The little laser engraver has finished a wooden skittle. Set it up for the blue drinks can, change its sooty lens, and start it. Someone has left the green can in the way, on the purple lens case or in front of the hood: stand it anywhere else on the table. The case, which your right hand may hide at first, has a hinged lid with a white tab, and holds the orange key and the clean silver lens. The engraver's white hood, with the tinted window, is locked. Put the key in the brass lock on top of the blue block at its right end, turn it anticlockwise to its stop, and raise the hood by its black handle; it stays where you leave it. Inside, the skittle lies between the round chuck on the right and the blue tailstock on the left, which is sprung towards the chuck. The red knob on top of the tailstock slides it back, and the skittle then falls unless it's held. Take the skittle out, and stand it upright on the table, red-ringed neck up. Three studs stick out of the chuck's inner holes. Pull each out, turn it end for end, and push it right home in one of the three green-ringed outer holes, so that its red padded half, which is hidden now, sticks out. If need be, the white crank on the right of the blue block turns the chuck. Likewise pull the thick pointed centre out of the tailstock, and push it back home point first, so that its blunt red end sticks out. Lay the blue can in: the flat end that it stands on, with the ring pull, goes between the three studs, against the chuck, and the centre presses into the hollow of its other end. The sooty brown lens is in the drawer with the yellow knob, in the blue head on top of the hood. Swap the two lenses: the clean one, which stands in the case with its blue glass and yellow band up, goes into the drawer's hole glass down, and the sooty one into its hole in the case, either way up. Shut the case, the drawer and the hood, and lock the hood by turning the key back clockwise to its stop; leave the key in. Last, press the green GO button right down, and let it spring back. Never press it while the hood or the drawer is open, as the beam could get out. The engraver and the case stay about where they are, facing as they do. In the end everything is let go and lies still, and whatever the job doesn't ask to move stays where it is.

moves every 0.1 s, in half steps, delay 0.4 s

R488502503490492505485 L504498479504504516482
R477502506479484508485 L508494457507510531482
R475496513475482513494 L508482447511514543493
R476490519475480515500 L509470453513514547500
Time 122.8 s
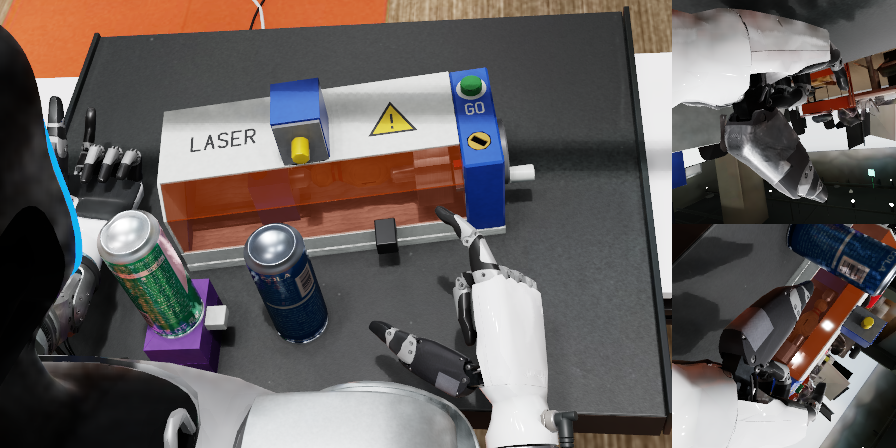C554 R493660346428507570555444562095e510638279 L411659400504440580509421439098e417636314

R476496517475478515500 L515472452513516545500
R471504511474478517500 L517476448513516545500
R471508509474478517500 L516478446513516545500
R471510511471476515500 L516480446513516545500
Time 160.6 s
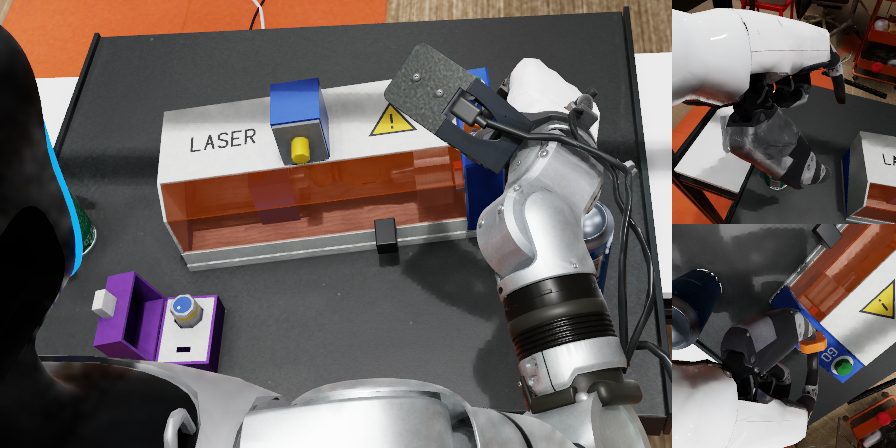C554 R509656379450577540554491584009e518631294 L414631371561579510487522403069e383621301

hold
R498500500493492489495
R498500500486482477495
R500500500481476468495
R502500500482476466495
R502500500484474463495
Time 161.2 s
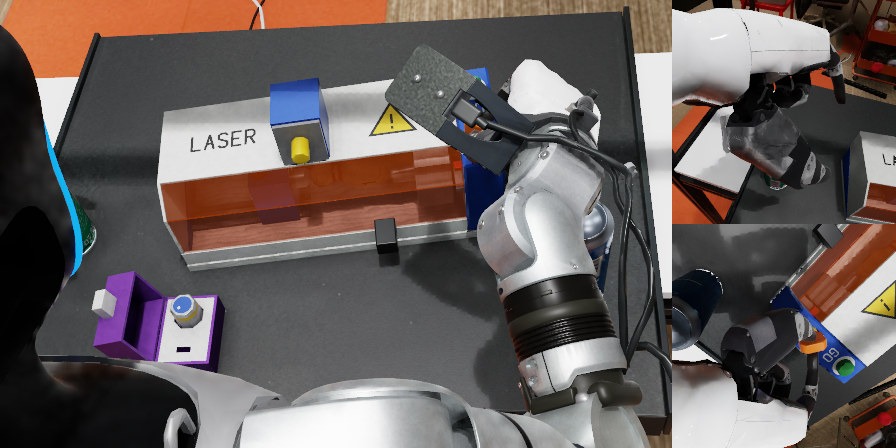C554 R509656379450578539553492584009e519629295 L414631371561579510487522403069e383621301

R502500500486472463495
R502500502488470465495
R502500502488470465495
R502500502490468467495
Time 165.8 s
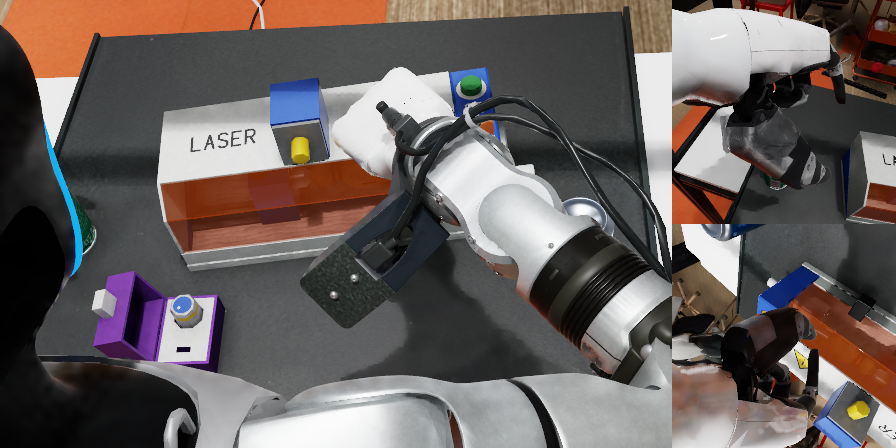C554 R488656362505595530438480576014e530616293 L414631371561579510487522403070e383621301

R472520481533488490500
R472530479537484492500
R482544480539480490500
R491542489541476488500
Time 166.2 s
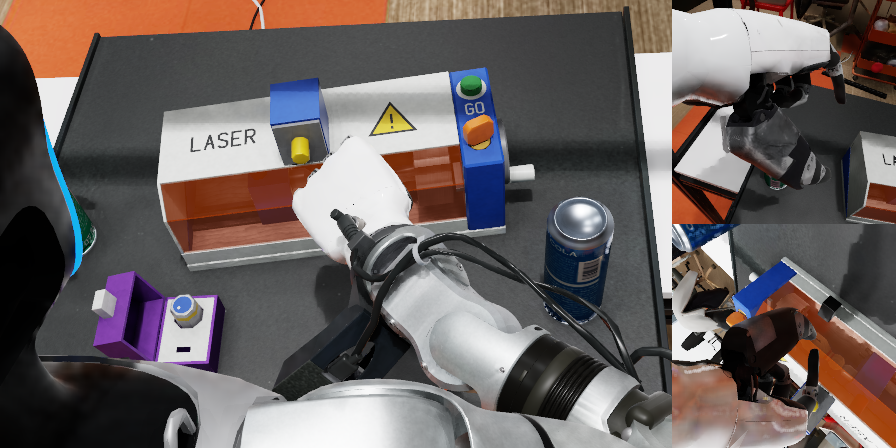C554 R480662357508588547433470568014e527624286 L414631371561579510487522403070e383621301

R506542497539474490500
R514546501537472492500
R514550503527476493500
R508552499517480494500
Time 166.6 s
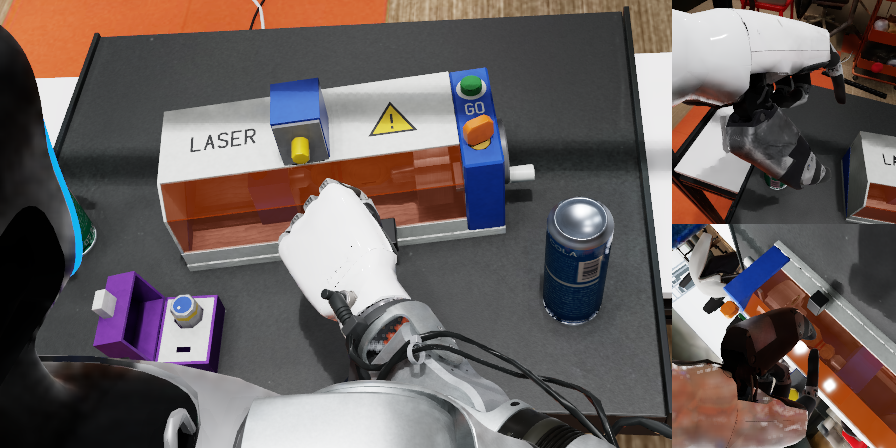C554 R478667356506574566426459553014e524628281 L414631371561579510487522403070e383621301

R502546498512486497500
R501540494508490497500
R497534492504494498500
R495528492e490506515
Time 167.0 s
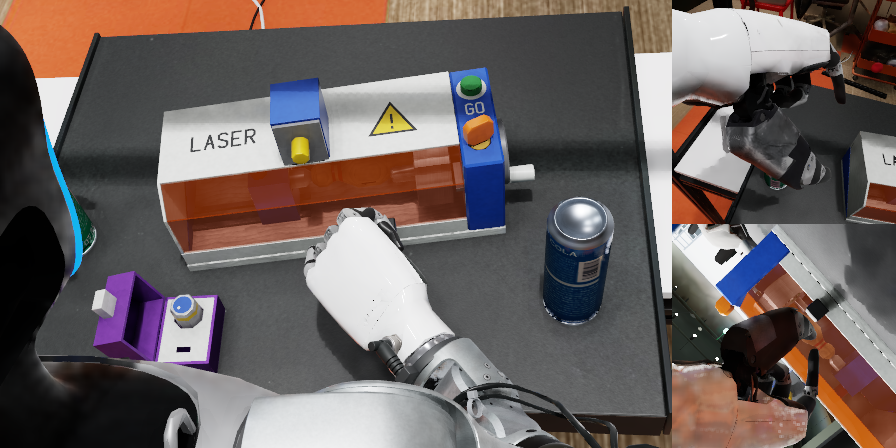C554 R481673359498560580418453533014e521631281 L414631371561579510487522403070e383621301

R491524491e492504515
R487526487
R486532483494496501500
R487528487496496500500
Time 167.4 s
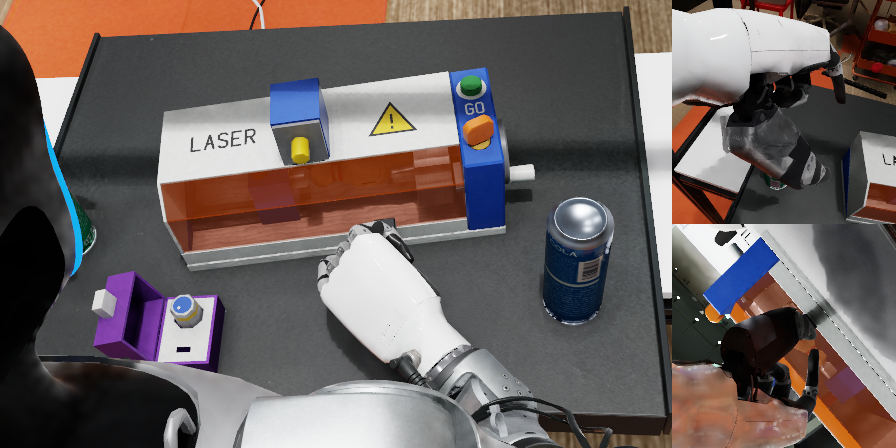C554 R482678360497556583417452529014e517634284 L414631371561579510487522403070e383621301

R487522487496496498500
R486518485496494498500
R484512484498494498500
R484512484498494500500
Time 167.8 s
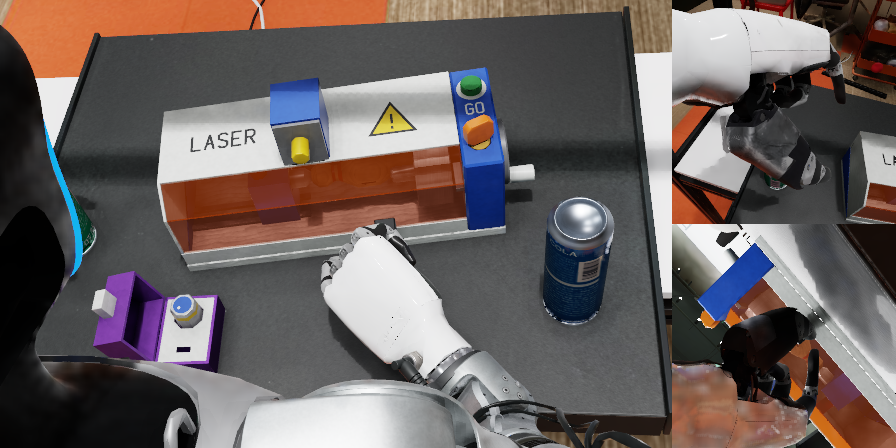C554 R482681361497556583417452529014e515635286 L414631371561579510487522403070e383621301

R484510484498494500500
R484510484496494500500
R488510485
R491506489
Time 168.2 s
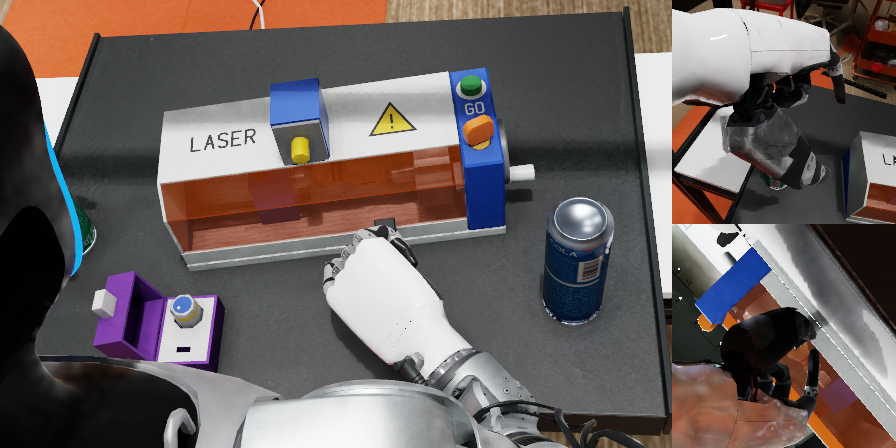C554 R482682361497556583417452529014e515635287 L414631371561579510487522403070e383621301

R495506492
R496502496
hold
hold
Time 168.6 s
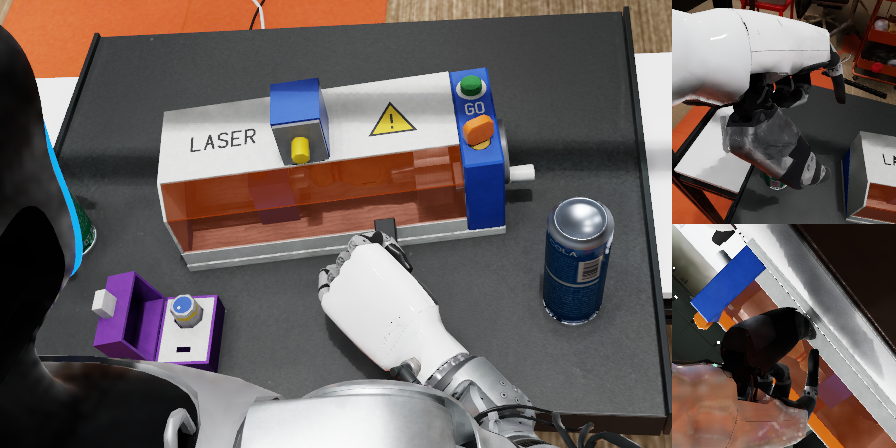C554 R481682359496557582417452529014e514635287 L414631371561579510487522403070e383621301

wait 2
R505500512500502500494
R508500521500502500494
R513502531
R518498536
R518498538
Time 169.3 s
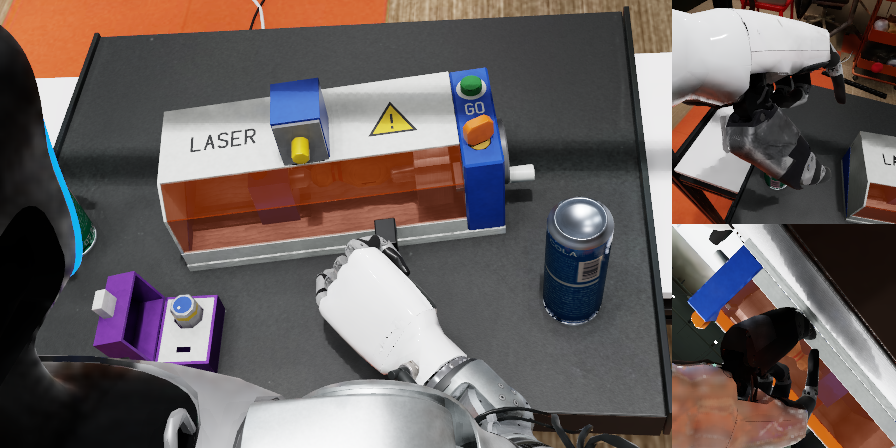C554 R480683359495557582417453528014e514635287 L414631371561579510487522403070e383621301

R518498536500504500500
R513498525
R510498515
R505478508
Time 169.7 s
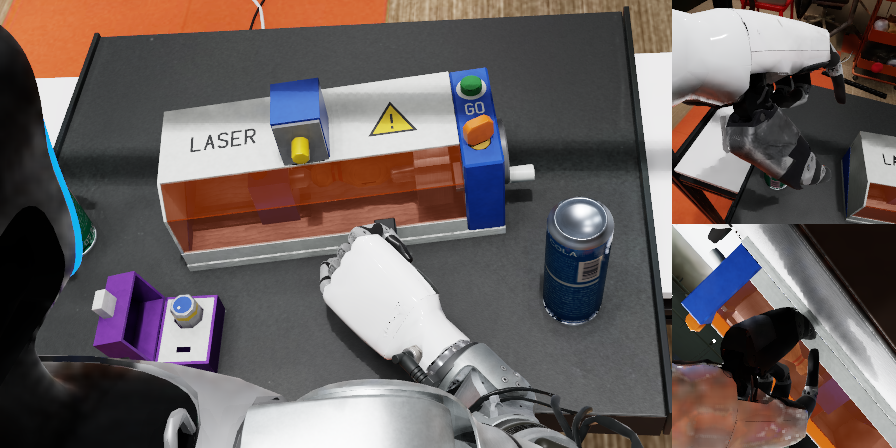C554 R482683364495558582416453528014e513635290 L414631371561579510487522403070e383621301

R505458506
R496432504
R490418503
R488392515508500503500
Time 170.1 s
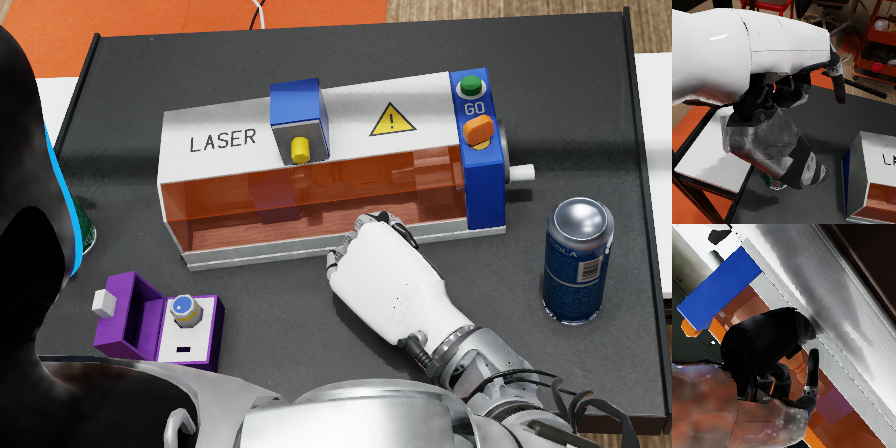C554 R483684366496558581416455529014e514634291 L414631371561579510487522403070e383621301

R487374526510504503500
R486366544510504503500
R486358560512504503500
R486360578515506505500
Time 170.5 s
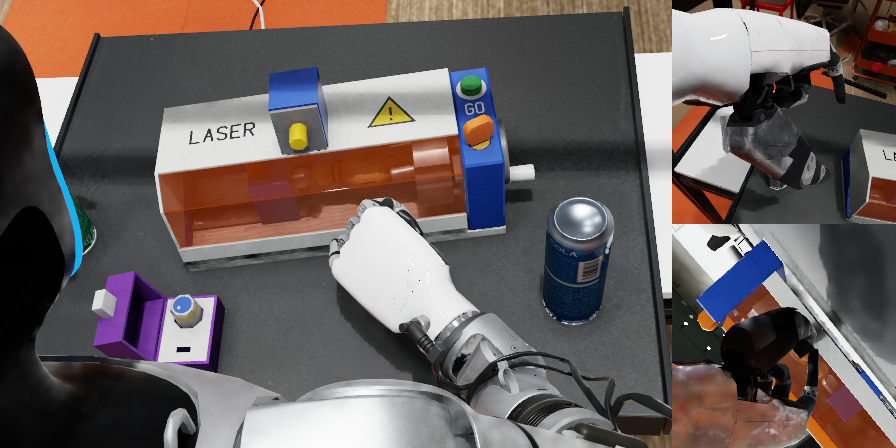C554 R484675364498562578415457532014e522629289 L414631371561579510487522403070e383621301

R491362589517508504500
R496382599515508505500
R501400600508508503500
R505426600506508501500
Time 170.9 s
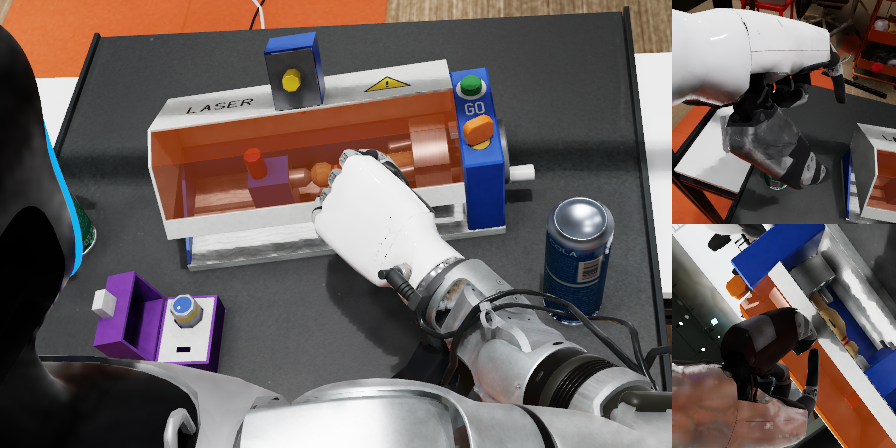C554 R483660369501564577414461534014e527621292 L414631371561579510487522403070e383621301

R507446590504508502500
R510458579504508502500
R512468553502508502500
R513474545502506504500
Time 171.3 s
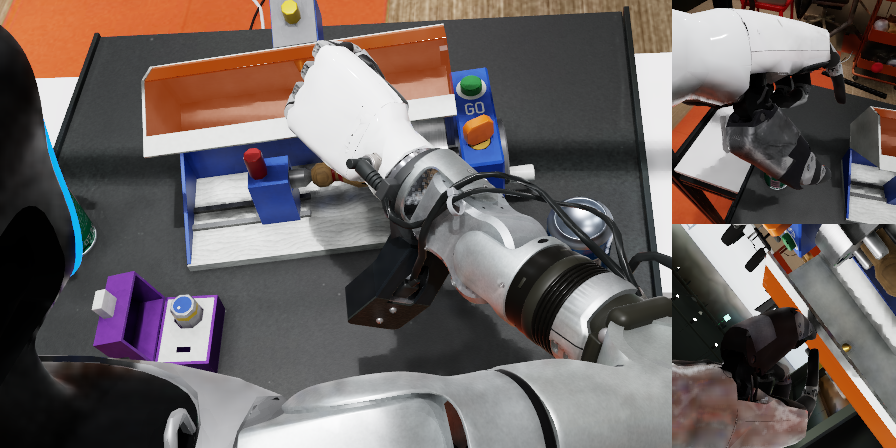C554 R481645385504560580415460534014e526617301 L414631371561579510487522403070e383621301

R511478543502506504500
R511480545502508504500
R510482537502506502500
R509484531
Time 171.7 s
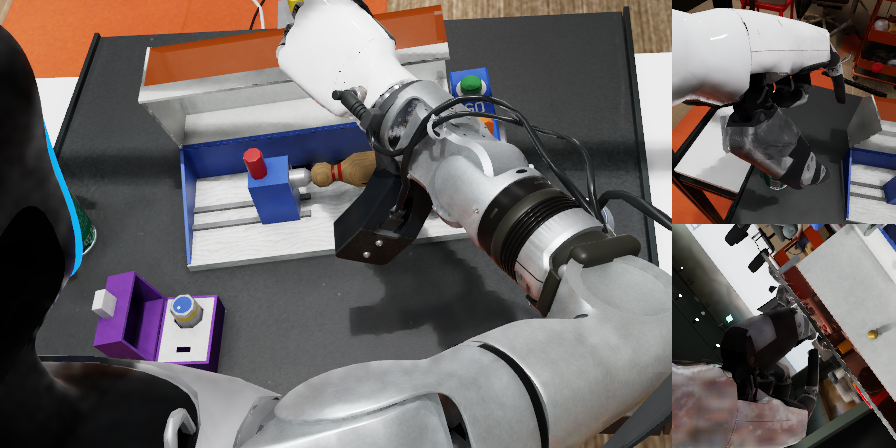C554 R481642394505560580415461535014e522615309 L414631371561579510487522403070e383621301

R509486527
R509488527
R509488527500506502500
R509488527500506502500
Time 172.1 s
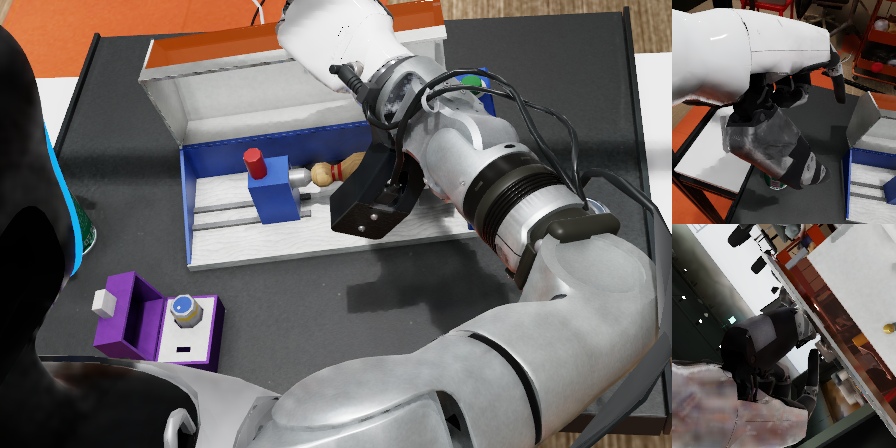C554 R481640399506559580416460536014e519615312 L414631371561579510487522403070e383621301

R508488519
R509488513
R507488509
R507488509
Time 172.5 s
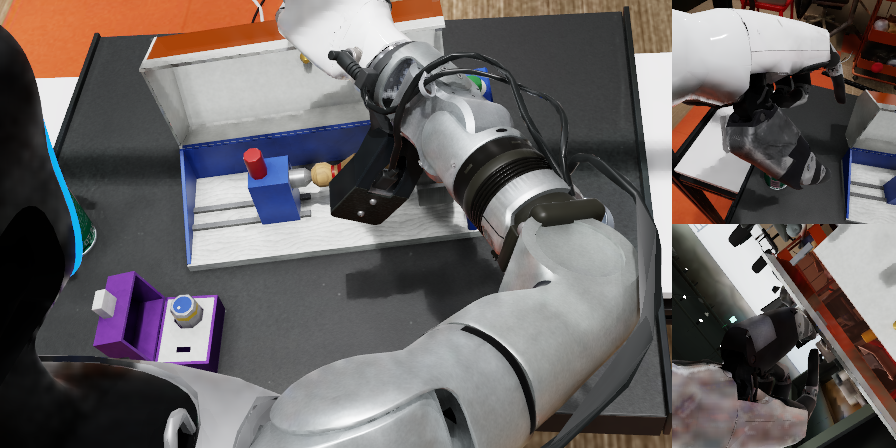C554 R481640403507559580416460537014e517614314 L414631371561579510487522403070e383621301

R509488509
R507488507
R507488507
R507488507
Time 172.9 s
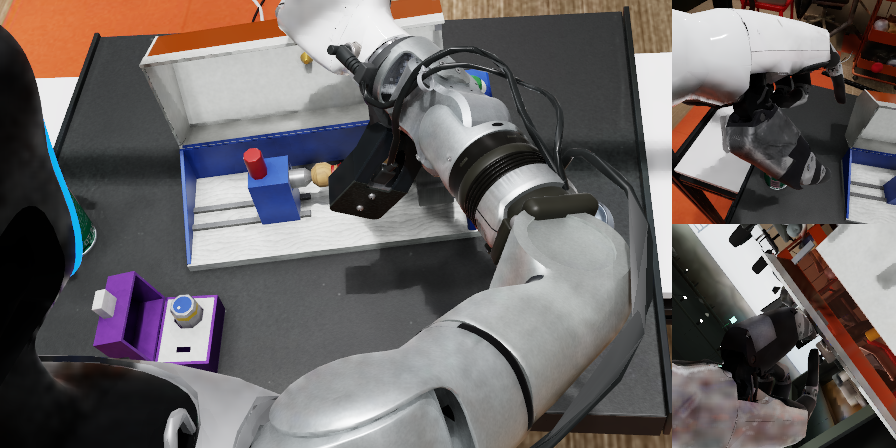C554 R481640403507559580416460536014e516614315 L414631371561579510487522403070e383621301

R505490506
R500490504
R498490502
R496492502
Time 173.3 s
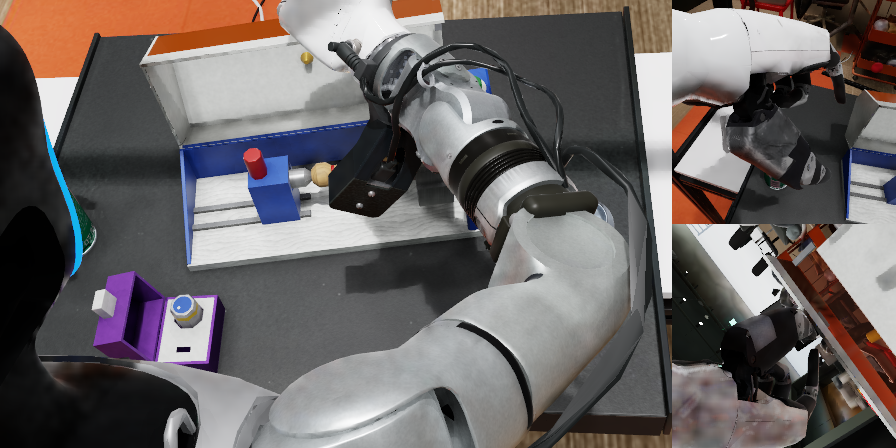C554 R482640404508560580416461538014e516614315 L414631371561579510487522403070e383621301

R496492500
R496494500
R496496500
hold
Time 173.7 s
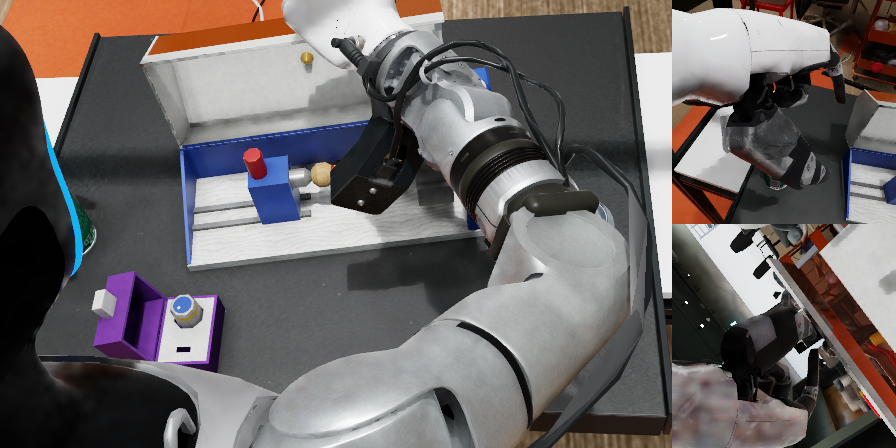C554 R482640404508560580417460539013e516614315 L414631371561579510487522403070e383621301

hold
hold
hold
R499490490498504502523 L524518501498496500462
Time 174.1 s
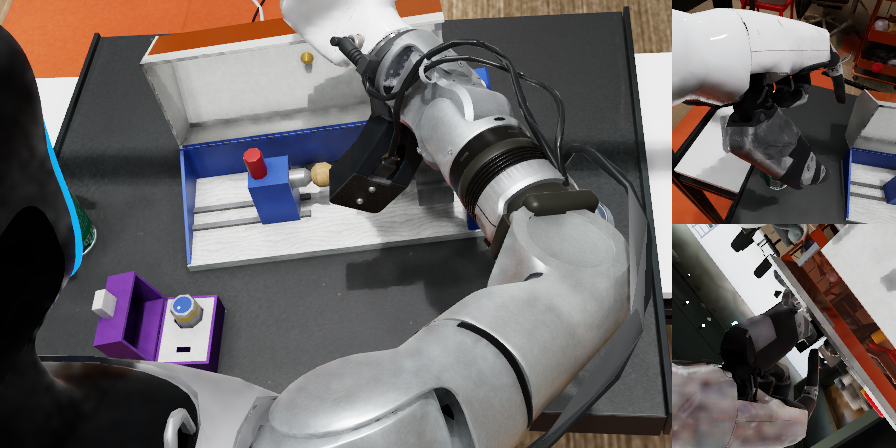C554 R482639404508559580417460538013e516614315 L414631371561579510487522403070e383621301

R496482482497508506523 L551534503496494500462
R493476473495508511512 L567544505494492503485
R496486480495506507500 L547534503496494502500
R497500476493510509500 L545534507496494502500
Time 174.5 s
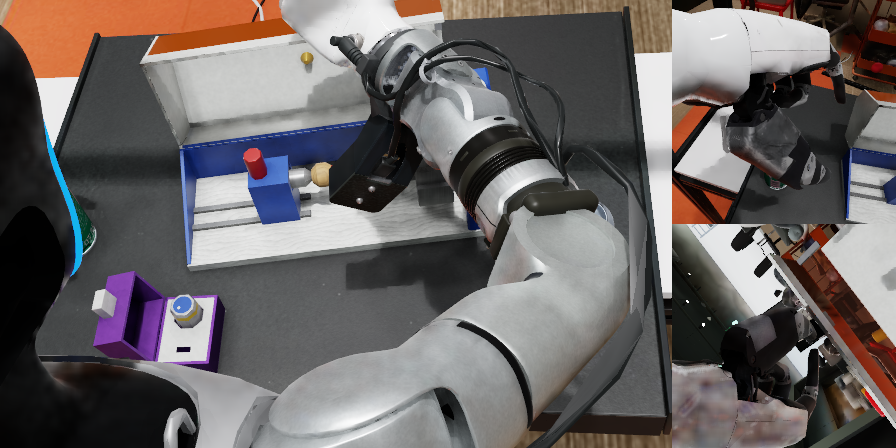C554 R482639404508559580417460539019e517614315 L415631371561578510487522403053e384622301

R497512472491516513500 L553538510496492502500
R496512464490520517500 L568546513494492503500
R499506476495516513500 L545534507496494504500
R495508476495514513500 L544536514494494505500
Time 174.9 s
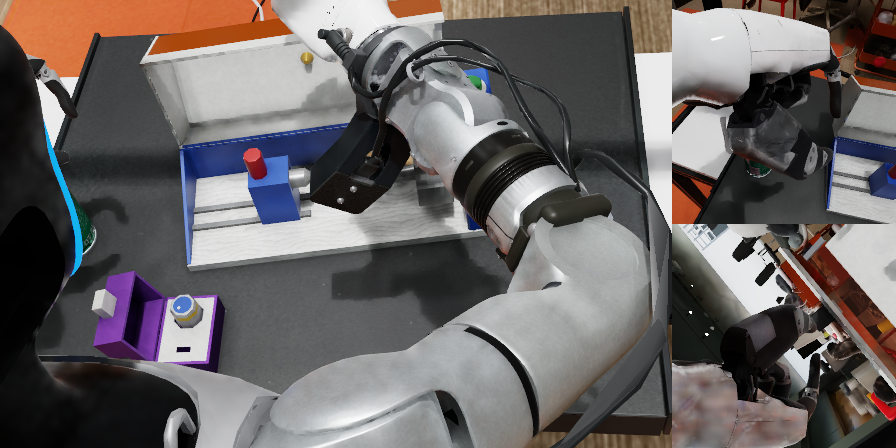C554 R481635400509562578421457543027e519614313 L425637372561579510491519402034e387626303

R495514474493516513500 L550540521494492505500
R493518469490520517500 L563546528494492503500
R496512478495514511500 L540538518494494505500
R495514476495516511500 L536538520494494505500
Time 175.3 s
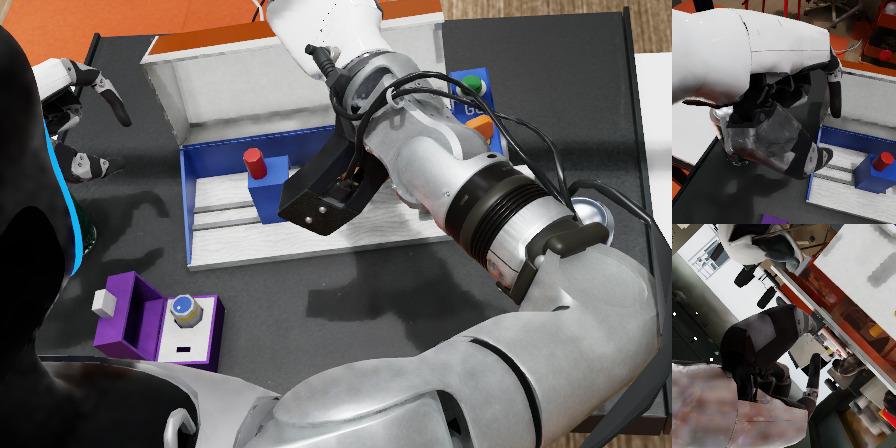C554 R480637396511566574430452553027e519618310 L434643373560579509494516401034e392629306

R497522472493518513500 L543540530494494505500
R493526471492520515500 L552544533494494503500
R493532469490522517500 L545552525496496504500
R490540465488526521500 L542556516
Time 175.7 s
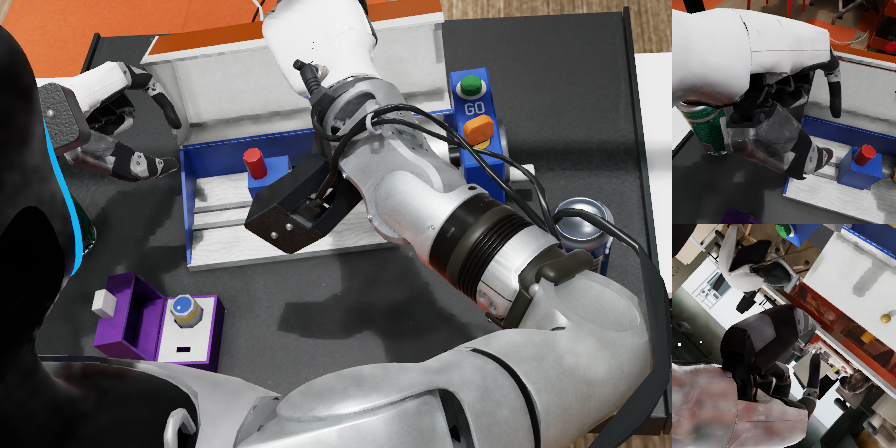C554 R479639392513571570440450562028e518621308 L443650377560580508498512401034e399631311

R488550461486530524500 L529536509
R488552463486530522500 L517512504
R488554467486530522500 L508496503504502504500
R489560469484530520500 L510492501504504502500
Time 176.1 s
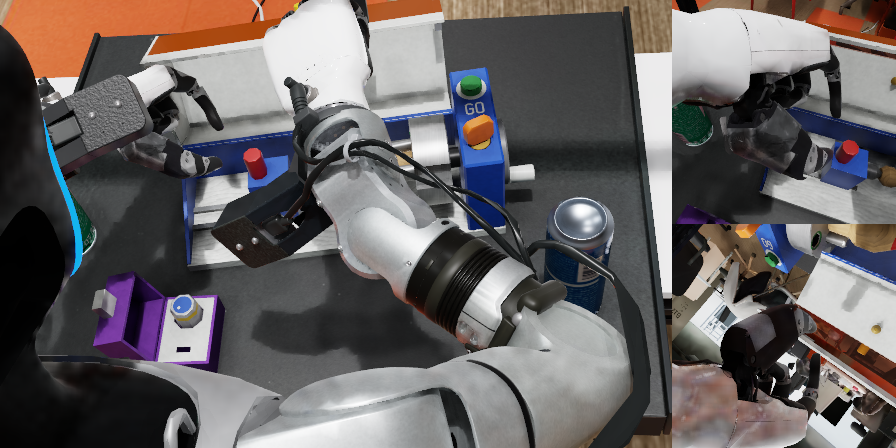C554 R478644387512577563456447573028e514627306 L451658382559580507502508400034e405632314

R491564475486528518500 L510494501
R494558481489522513500 L510494501
R496552484491516509500 L508494501
R495536488495510507500 L504496502
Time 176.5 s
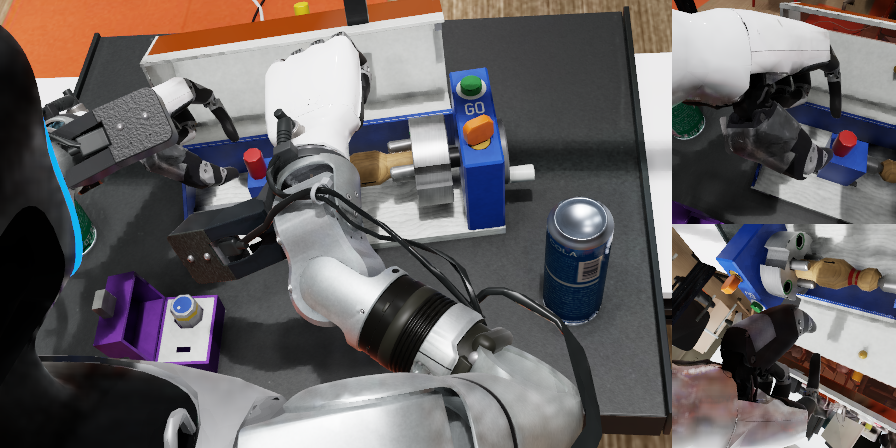C554 R476653382510584553480449584028e506633303 L452661382558581507502508400034e407633315

R493530495496506502500
R494528497
R492528497
R490524499
